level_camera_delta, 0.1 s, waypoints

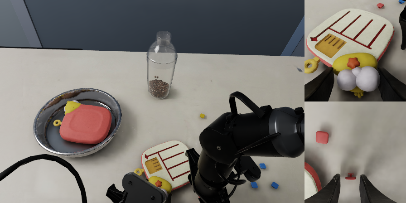R 138 492 165, 4 100 1, 35 0 -94, 23. L 30 486 169, 43 54 72, 86 1 -52, 57. Camera 509, 3 73 68, 100 -4 0

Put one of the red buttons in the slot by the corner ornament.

R500500499500501501490 L501499500500500500459
